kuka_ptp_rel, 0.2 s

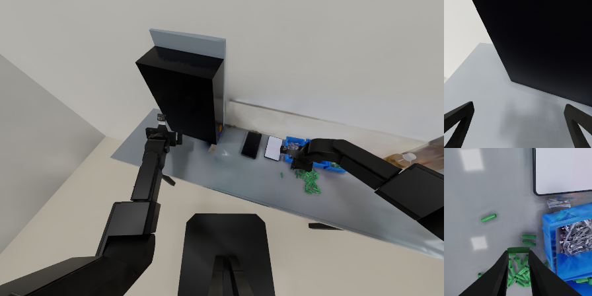R joints -23 46 47 -80 -31 38 60, 469 -315 70, 7 1 -100, 91 -42 6, 22. L joints 6 -9 1 86 -1 1 -34, 608 288 146, 84 13 -53, 4 -98 -18, 99. Torso joints 0. Base. Camera 219 27 655, 51 0 -86, 0 -100 0

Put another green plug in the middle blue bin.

R: PTP_REL {A1 -0.82, A2 1.40, A3 -3.45, A4 4.70, A5 -2.91, A6 -1.83, A7 -0.36}
R: GRIP(0.0)
L: GRIP(98.9)
SET_base({forward 0.0, left 0.0, turn_left -0.05})
